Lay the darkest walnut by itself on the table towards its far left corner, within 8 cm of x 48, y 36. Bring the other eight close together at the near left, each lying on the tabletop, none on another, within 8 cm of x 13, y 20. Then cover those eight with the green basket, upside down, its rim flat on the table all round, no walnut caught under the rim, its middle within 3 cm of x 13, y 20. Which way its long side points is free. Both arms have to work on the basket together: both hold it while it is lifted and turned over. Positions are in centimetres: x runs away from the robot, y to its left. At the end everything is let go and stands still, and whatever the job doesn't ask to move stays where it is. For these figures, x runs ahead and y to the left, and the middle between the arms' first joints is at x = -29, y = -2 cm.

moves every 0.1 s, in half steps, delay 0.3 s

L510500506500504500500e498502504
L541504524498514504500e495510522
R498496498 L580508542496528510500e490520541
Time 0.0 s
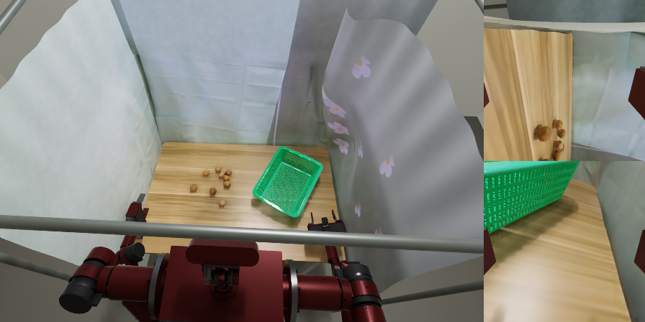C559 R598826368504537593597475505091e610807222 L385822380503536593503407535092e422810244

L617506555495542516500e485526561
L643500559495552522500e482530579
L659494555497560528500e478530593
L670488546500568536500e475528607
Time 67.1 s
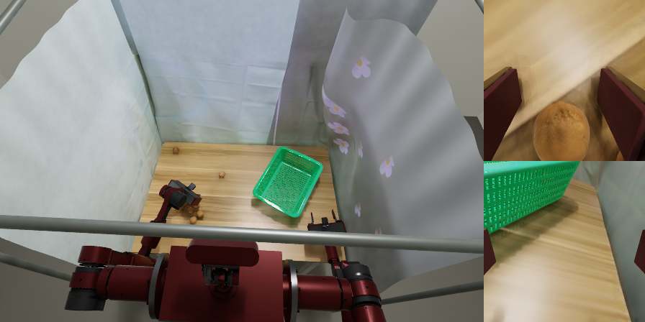C559 R598826368504537593597474505091e610807222 L444847404529588536579499439050e401817311

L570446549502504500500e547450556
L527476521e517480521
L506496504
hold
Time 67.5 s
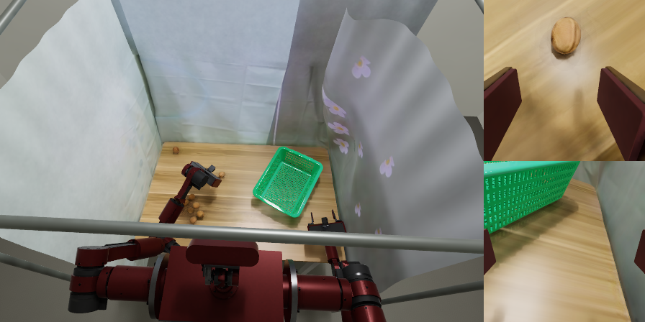C559 R598826368504537593597474505091e610807222 L467834422531588536578499437050e415805330

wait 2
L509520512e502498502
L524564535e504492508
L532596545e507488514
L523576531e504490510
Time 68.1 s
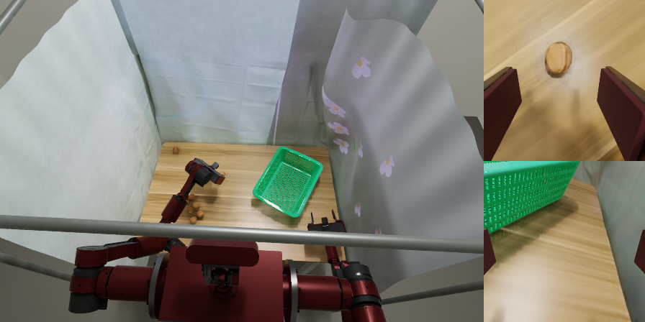C559 R598826368504537593597474505091e610807222 L470833424531588536577499437050e418802333

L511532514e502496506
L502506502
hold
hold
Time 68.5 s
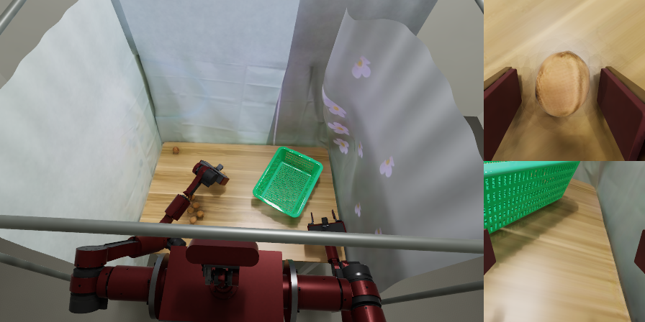C559 R598826368504537593597474505091e610807222 L474849430530588536577499437050e419801335

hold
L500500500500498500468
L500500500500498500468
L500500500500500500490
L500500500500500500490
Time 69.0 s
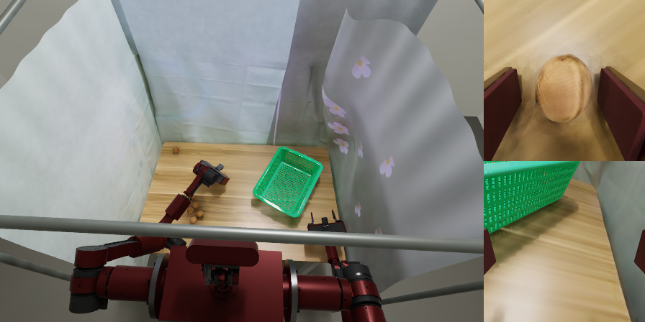C559 R598826368504537593597474505091e610807222 L475849430530588536577499437039e419800335

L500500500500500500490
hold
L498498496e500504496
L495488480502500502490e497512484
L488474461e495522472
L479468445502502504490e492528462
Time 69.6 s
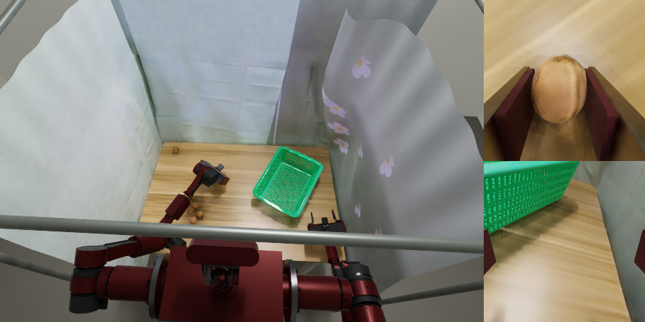C559 R598826368504537593597474505091e610807222 L475848431531588536578499437029e419801334

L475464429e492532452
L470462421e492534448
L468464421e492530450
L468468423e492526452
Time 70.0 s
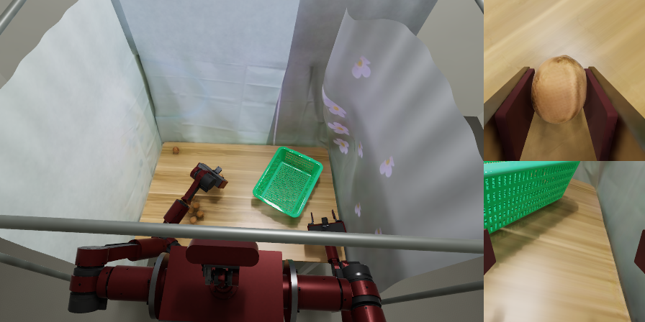C559 R598826368504537593597474505091e610807222 L472842422530588538577501436029e418805328

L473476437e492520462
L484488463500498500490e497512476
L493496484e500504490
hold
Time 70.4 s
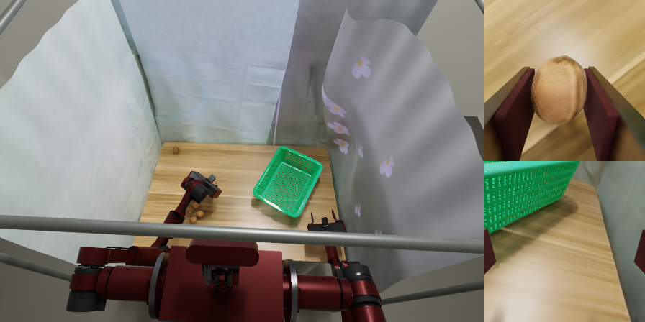C559 R598826368504537593597474505091e610807222 L465834406529588538577501437029e416811318

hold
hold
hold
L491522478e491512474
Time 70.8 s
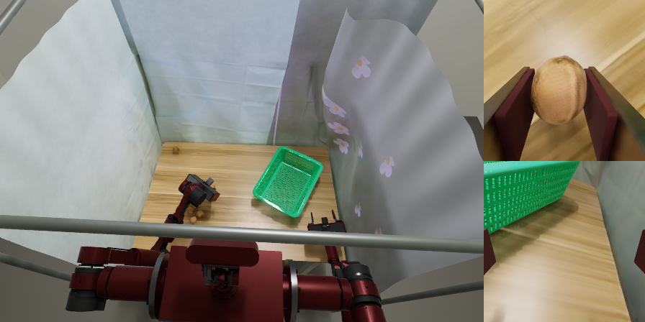C559 R598826368504537593597474505091e610807222 L464833402529588538578502437029e415813314

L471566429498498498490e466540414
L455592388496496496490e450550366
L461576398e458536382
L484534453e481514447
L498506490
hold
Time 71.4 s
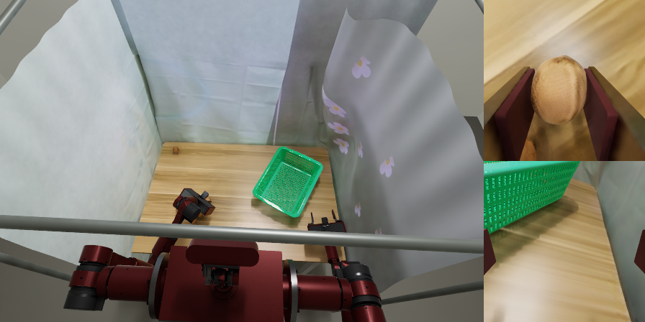C559 R598826368504537593597474505091e610807222 L457846387529588538579500439029e409819299

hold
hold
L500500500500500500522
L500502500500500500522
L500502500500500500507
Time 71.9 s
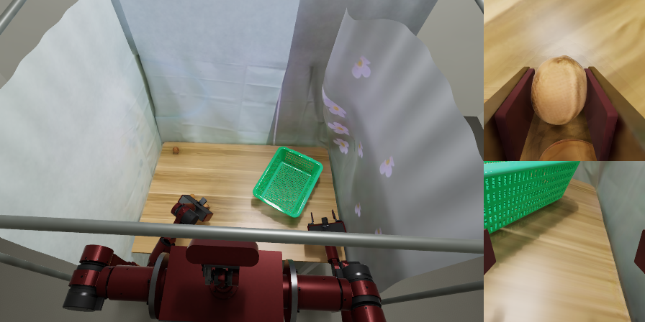C559 R598826368504537593597474505091e610807222 L456848383529588537579499439029e407821293

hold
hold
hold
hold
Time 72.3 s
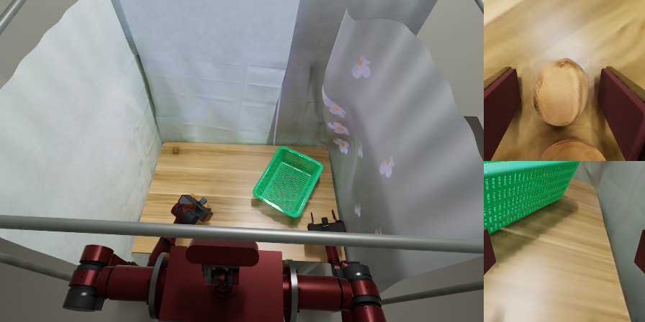C559 R598826368504537593597474505091e610807222 L456848383529588537579499439050e407821293

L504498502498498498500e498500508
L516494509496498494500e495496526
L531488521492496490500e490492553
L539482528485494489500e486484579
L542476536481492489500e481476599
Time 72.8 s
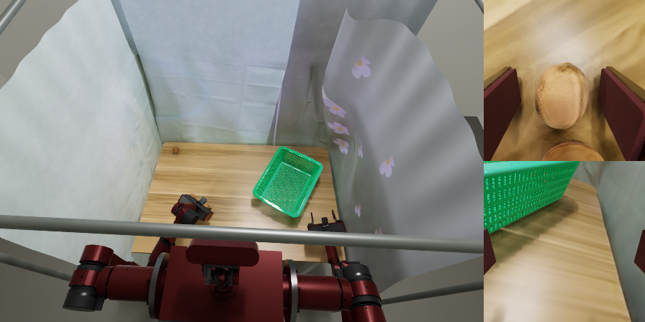C559 R598826368504537593597474505091e610807222 L457848384530588537580498440050e407821295

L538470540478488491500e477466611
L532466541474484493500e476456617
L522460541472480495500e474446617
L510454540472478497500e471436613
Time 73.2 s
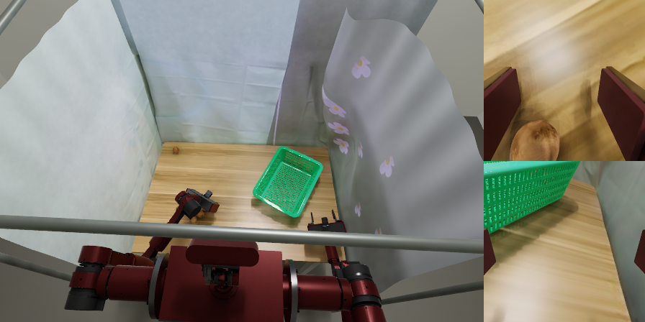C559 R598826368504537593597474505091e610807222 L465844389536589528582484446050e403817311

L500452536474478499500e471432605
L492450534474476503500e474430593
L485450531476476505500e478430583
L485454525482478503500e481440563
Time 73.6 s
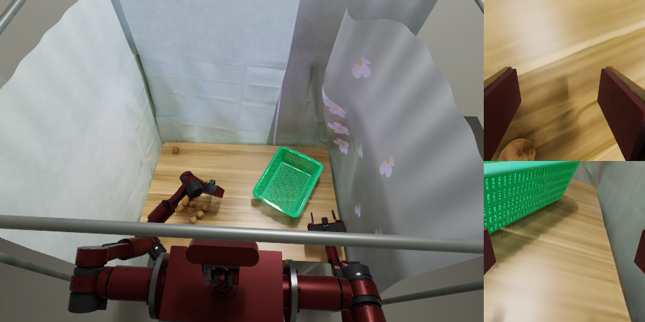C559 R598826368504537593597474505091e610807222 L470836397536592513589470465050e398805335

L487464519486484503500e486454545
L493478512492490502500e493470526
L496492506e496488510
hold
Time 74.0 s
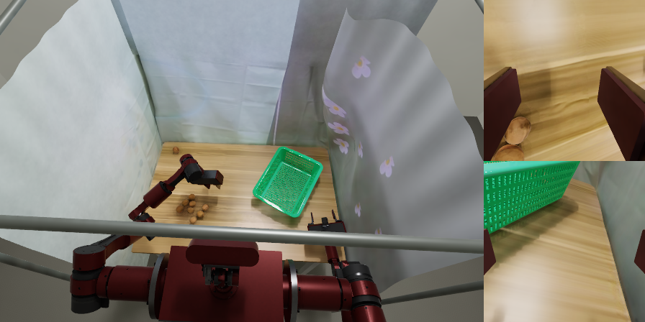C559 R598826368504537593597474505091e610807222 L467827402532595503594468486050e394792351

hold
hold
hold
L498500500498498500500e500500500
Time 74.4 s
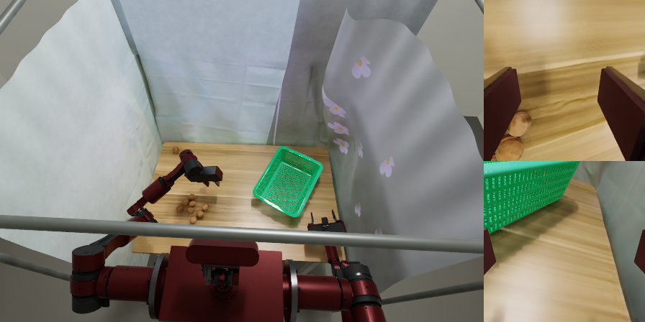C559 R598826368504537593597474505091e610807222 L467824404532595502594469489050e393789354

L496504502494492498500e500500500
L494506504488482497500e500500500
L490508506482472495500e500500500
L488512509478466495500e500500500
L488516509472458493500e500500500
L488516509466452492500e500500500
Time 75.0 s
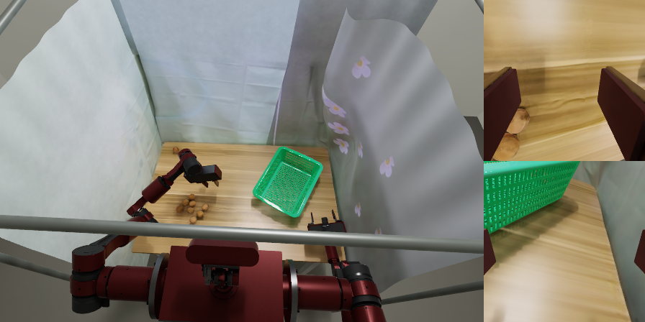C559 R598826368504537593597474505091e610807222 L465826404532595499595468501050e393789354

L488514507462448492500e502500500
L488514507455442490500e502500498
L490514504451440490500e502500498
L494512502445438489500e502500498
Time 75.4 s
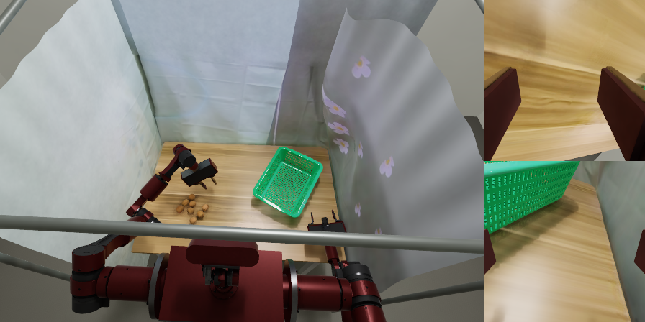C559 R598826368504537593597474505091e610807222 L462830405539591489586468540050e392789353

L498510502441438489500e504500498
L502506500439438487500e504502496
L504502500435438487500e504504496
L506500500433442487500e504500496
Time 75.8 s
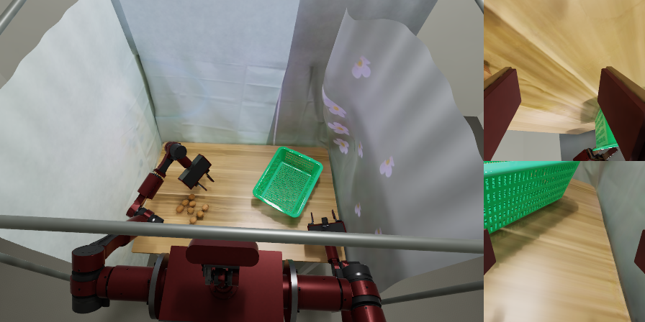C559 R598826368504537593597474505091e610807222 L460833406554581476555488583050e393790353

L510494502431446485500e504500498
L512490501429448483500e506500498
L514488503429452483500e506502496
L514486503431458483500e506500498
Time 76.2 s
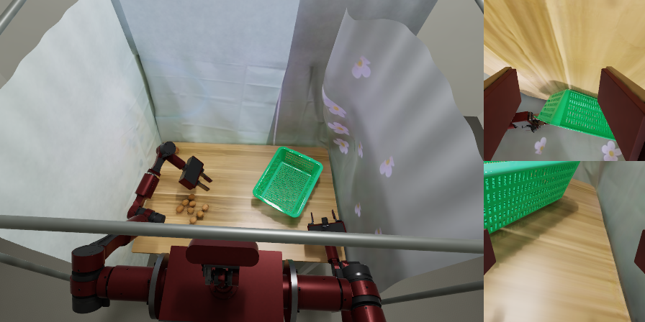C559 R598826368504537593597474505091e610807222 L461833406573561470513531594050e393790352

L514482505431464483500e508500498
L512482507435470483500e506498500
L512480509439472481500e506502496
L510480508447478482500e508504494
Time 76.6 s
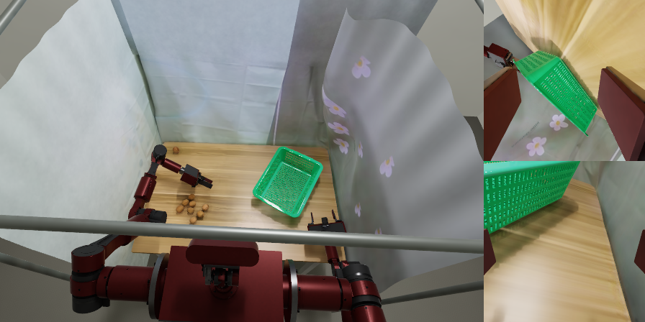C559 R598826368504537593597474505091e610807222 L464831407589536473490576565050e394791350

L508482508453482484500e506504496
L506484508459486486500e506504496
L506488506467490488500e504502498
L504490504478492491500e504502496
